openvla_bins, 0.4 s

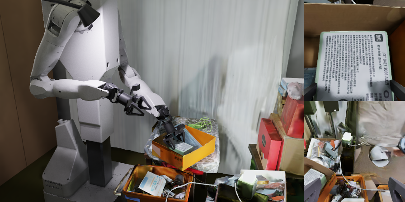R -29 48 1377, 87 46 -20, -36 30 -88, 89. L 155 259 1619, 45 88 -17, -73 24 -64, 82. Base. Camera 875, 0 -94 -34

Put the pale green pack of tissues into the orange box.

128 128 128 128 128 128 252 129 135 128 129 129 129 200 128 128 128
